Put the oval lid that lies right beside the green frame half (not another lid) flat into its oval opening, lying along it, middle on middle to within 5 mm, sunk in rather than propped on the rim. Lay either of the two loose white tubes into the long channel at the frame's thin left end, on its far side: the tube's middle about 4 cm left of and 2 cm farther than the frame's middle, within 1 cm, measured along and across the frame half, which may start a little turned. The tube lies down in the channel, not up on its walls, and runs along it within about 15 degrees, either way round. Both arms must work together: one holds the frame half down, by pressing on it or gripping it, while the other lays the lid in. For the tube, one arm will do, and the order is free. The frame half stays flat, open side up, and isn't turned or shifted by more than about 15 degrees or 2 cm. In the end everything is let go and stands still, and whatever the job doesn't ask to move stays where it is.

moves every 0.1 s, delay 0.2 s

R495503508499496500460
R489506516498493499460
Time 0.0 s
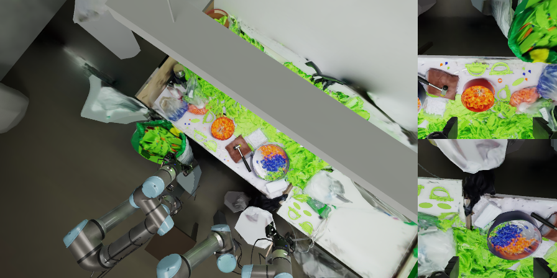C584 R591767164528588538417502556088 L469767253530588538420501560088

R479512531496486498460
R471518543494480498490
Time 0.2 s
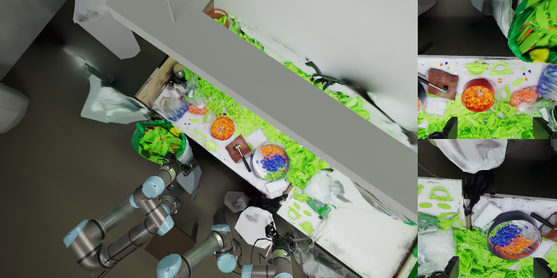C584 R591768165527588538416502555088 L469767253530588538420501560088

R461524556492474497460
R454528566491469497464
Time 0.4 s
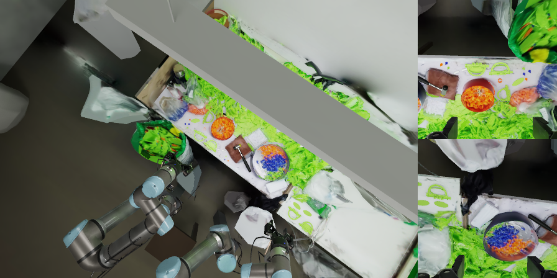C584 R588769169526589538413504549061 L469767253530588538420501560088

R450532572490466496477
R447534576490464496477
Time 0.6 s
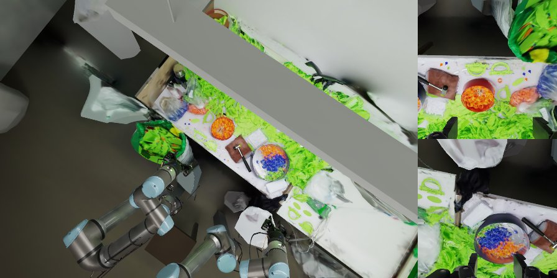C584 R585771174523589538409506542048 L469767253530588538420501560088

R446536577490463496484
R445538578490462496500
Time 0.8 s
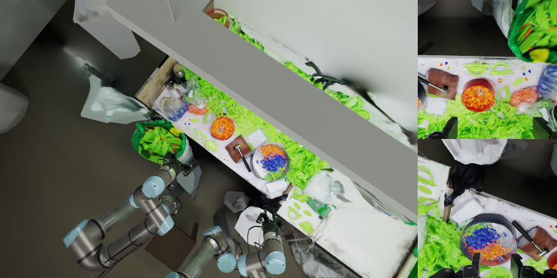C584 R579775183519591538405508529035 L469767253530588538420501560088

R445539578490462496500
R445540578490462496500
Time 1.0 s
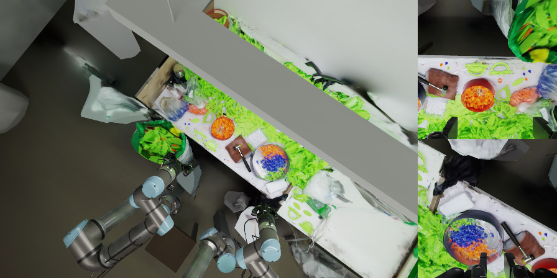C584 R571780194514592536401511509025 L469767253530588538420501560088

R446543577490462496500
R446544576489462495500
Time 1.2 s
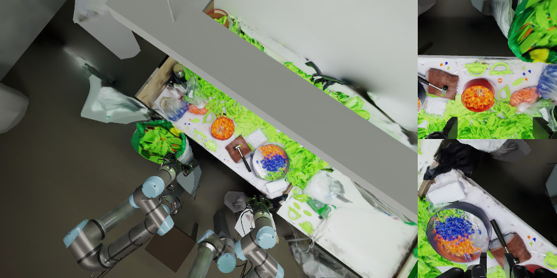C584 R564785203509594534401513493025 L469767253530588538420501560088

R447547575489462495500
R447548574489462495500
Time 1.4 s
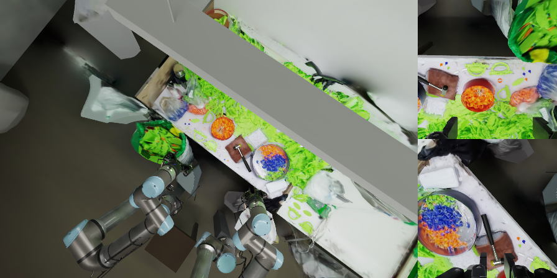C584 R560789210507595532403513481025 L469767253530588538420501560088

R448551573490463496500
R449553572490463496500
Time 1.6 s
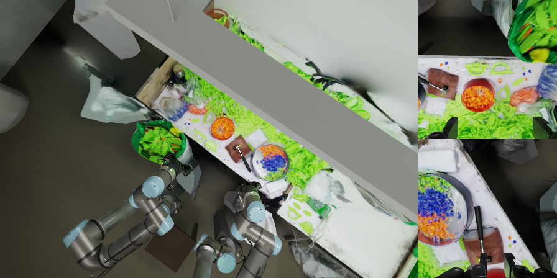C584 R552796222503596527409514461025 L469767253530588538420501560088

R451557570490463496500
R452560568490462496500
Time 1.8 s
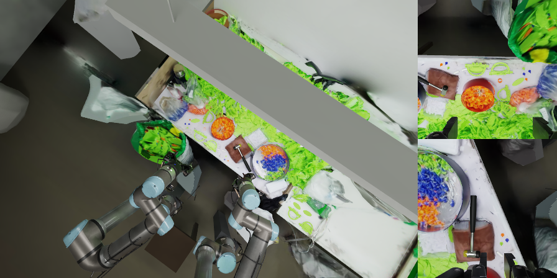C584 R545802230501597523416513447025 L469767253530588538420501560088

R454564565490462496500
R456567563490462496500
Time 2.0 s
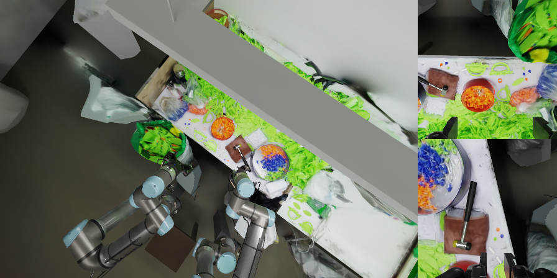C584 R540809239499598519426512434025 L469767253530588538420501560088

R458572559489462496500
R461576556489462496500
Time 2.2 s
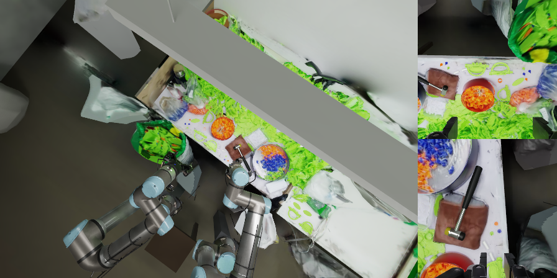C584 R534817246498599514437510423025 L469767253530588538420501560088

R465581550489462496500
R468585545490462496500
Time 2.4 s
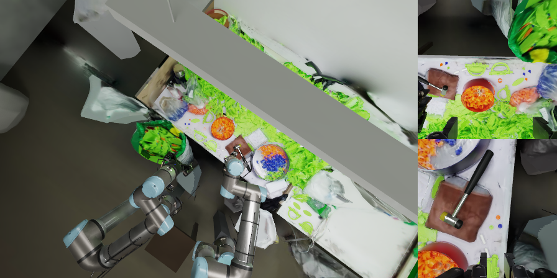C584 R529825253498600510451507413025 L469767253530588538420501560088

R474586536492471497500
R479585529495480498500
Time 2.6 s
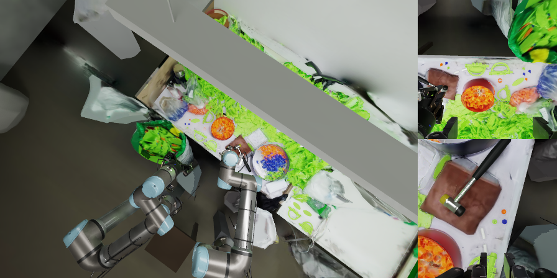C584 R525835259498600505465504406025 L469767253530588538420501560088

R485575520497488499500
R490565514499494499500
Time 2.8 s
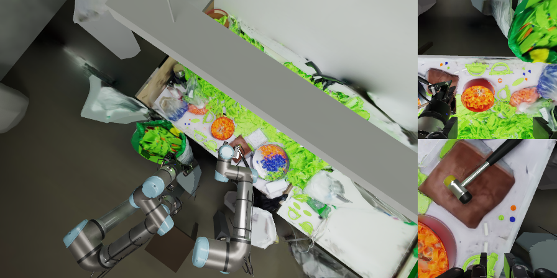C584 R522845264499600501477501403025 L469767253530588538420501560088

R494549508499497499500
R497537504
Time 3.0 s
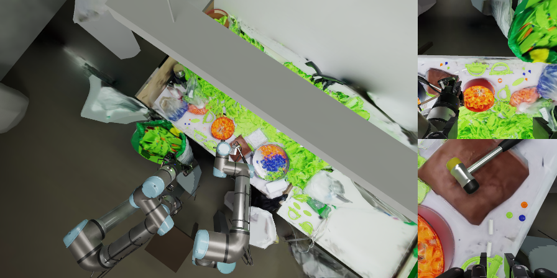C584 R520854266500600500481500402025 L469767253530588538420501560088

R498524502
R499514501
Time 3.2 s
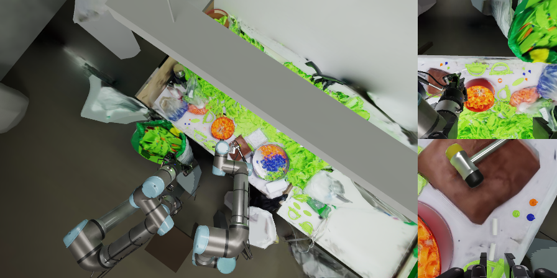C584 R520860267500600500482500402025 L469767253530588538420501560088

R499508500
R499504500
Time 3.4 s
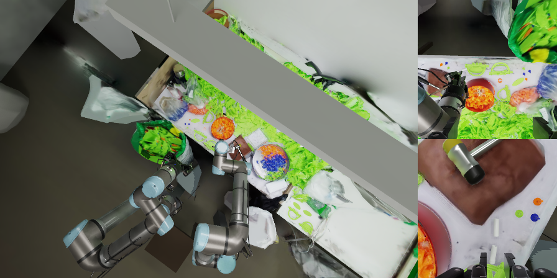C584 R520862267500600500482500402025 L469767253530588538420501560088

hold
hold
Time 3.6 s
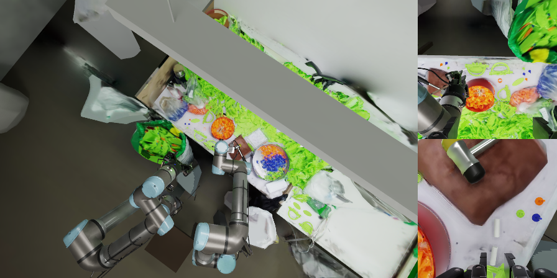C584 R520863267500600500482500402025 L469767253530588538420501560088

hold
hold
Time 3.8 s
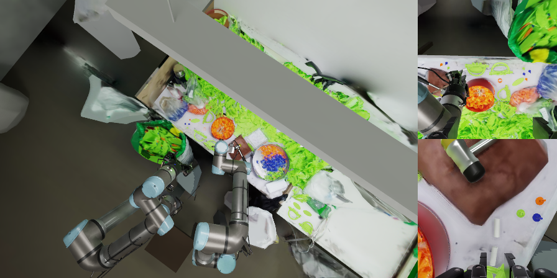C584 R519864267500600500482500402025 L469767253530588538420501560088

hold
R501504499500502500500
R501508499500503500500
R501515499500505500500
R500521499500507500500
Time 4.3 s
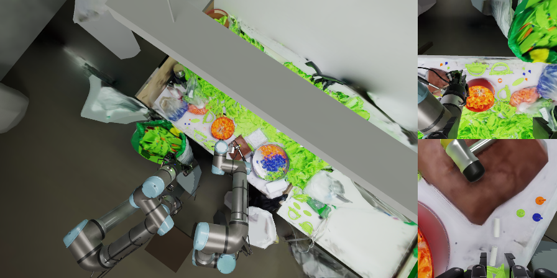C584 R519864267500600499482500402025 L469767253530588538420501560088

R500522499500506500500
R500522500500505500500
